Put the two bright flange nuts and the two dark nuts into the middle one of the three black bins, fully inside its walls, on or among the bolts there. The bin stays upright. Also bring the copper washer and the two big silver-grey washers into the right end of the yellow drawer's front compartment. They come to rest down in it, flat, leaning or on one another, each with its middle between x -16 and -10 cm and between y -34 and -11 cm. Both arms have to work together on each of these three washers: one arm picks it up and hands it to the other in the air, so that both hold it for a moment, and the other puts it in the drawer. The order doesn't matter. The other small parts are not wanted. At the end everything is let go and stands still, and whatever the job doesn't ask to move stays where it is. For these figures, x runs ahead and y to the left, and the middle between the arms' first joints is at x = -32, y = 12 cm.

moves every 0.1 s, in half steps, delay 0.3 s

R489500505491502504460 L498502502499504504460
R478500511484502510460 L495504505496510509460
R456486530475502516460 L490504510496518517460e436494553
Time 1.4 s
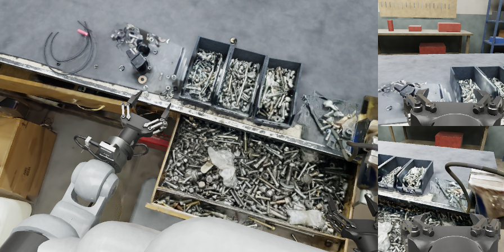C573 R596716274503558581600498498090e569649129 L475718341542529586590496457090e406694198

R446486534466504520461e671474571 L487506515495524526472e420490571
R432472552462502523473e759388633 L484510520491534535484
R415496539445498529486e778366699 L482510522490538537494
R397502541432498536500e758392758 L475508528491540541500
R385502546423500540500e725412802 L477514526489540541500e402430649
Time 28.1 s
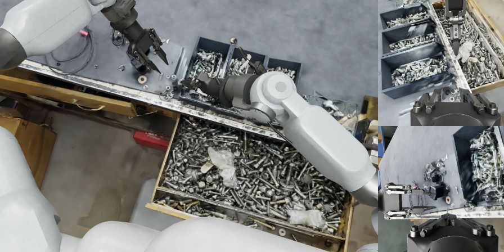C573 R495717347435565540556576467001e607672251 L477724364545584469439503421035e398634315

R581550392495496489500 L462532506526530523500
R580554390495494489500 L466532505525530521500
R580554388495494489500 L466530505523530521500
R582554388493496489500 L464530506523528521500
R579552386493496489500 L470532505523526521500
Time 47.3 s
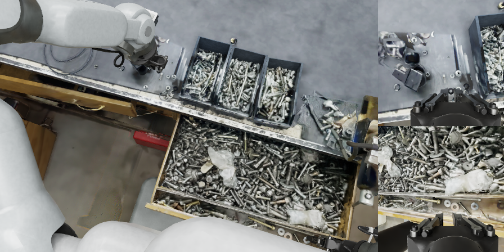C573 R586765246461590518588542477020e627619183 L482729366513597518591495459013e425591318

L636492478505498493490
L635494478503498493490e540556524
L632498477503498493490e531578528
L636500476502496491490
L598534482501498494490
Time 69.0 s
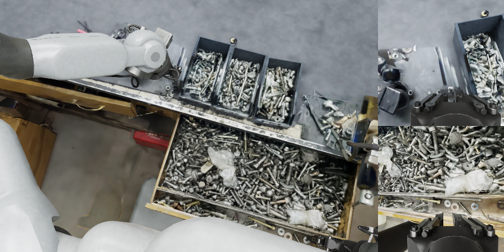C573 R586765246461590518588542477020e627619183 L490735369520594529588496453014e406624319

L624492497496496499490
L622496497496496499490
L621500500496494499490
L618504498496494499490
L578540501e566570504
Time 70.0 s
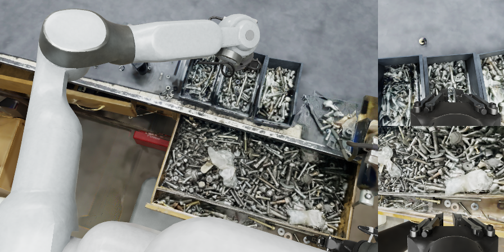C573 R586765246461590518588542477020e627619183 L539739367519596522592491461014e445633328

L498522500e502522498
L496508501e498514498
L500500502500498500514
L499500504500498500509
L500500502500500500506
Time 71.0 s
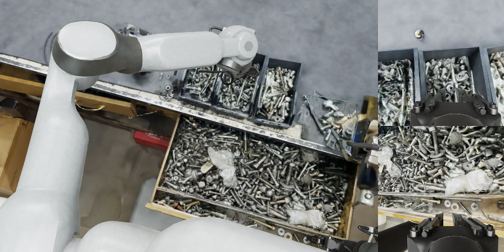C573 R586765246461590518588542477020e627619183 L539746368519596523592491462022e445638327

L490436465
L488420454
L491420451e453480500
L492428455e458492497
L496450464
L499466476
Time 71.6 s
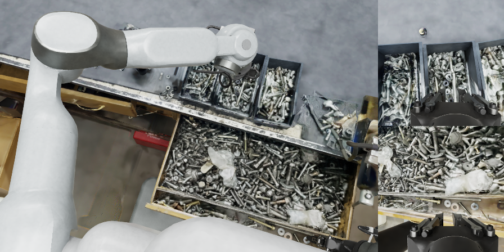C573 R586765246461590518588542477020e627619183 L536731360518596523592492462022e439633328

L498482490
L498494498e494506499
Le496508499
hold
hold
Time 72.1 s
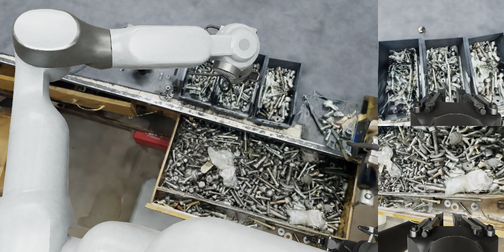C573 R586765246461590518588542477020e627619183 L535723355519595523592491462022e434632328

hold
hold
hold
hold
hold
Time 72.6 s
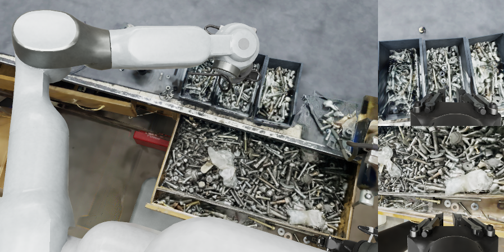C573 R586765246461590518588542477020e627619183 L535723355519596523592491462022e434632328

hold
hold
hold
hold
hold
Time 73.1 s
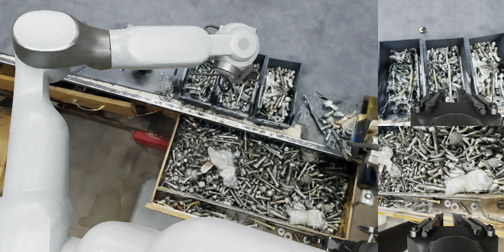C573 R586765246461590518588542477020e627619183 L535723355519596523592491462022e434632328

hold
hold
hold
hold
hold
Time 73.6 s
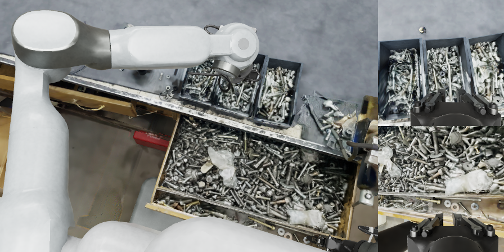C573 R586765246461590518588542477020e627619183 L535723355519596523592491462022e434632328

done
